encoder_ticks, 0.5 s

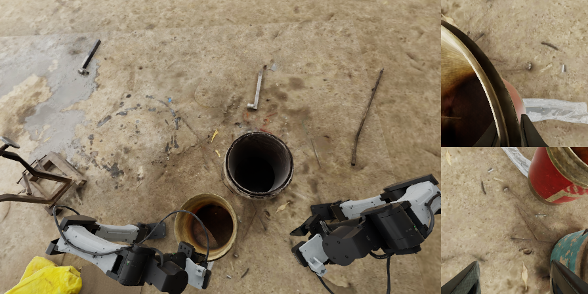R joints 105 77 108 -86 1 -12, -72 -170 361, -13 55 -82, 90 42 13, 53. L joints -113 74 79 -59 -10 3, -102 128 261, -7 -60 -80, -93 34 -17, 14. Camera 1 -3 1005, 35 4 -93, -10 -99 -8
3246,2928,3275,1068,2058,1910,53,760,2890,2951,1372,1936,2083,14

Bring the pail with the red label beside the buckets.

3330,2879,3255,996,2019,1944,53,722,3033,3031,1478,1906,2138,0
